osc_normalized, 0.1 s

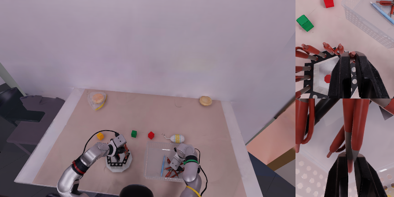R 360 -221 17, 9 -9 -99, 61 80 -1, 9. L 328 111 179, 40 -54 -74, -79 -61 2, 7. Camera -46 -31 991, 68 3 -73, 6 -100 1

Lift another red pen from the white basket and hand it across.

[0.000, 0.000, 0.000, 0.000, 0.000, 0.000, 1.00, -0.001, -0.002, -0.043, -0.004, 0.001, -0.002, 1.00]
